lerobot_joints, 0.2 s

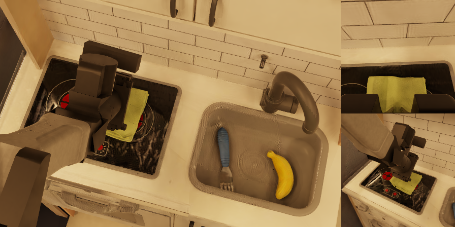R joints 0 110 50 10 0 2, 409 -1 25, 64 -1 -77, -4 -100 -2, 10. Camera 100 -195 915, 35 9 -93, 26 -96 0
{"j1.pos": -0.3, "j2.pos": 110.2, "j3.pos": 50.3, "j4.pos": 9.9, "j5.pos": 0.4, "j6.pos": 2.0, "grip.pos": 14}

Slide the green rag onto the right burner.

{"j1.pos": -3.7, "j2.pos": 111.5, "j3.pos": 48.9, "j4.pos": 9.0, "j5.pos": -2.3, "j6.pos": -3.1, "grip.pos": 14}
